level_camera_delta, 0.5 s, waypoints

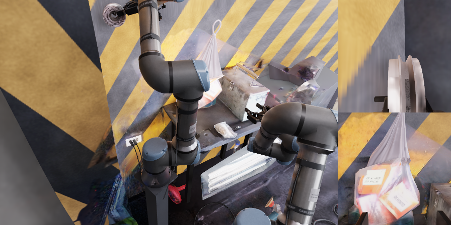R 436 811 1009, -49 -1 87, 87 0 49, 79. L -224 370 1153, -93 33 -14, 14 -2 -99, 37. Camera 1041, 0 64 76, 100 0 0

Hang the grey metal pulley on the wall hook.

R500500500500500500501 L500501500501500499513
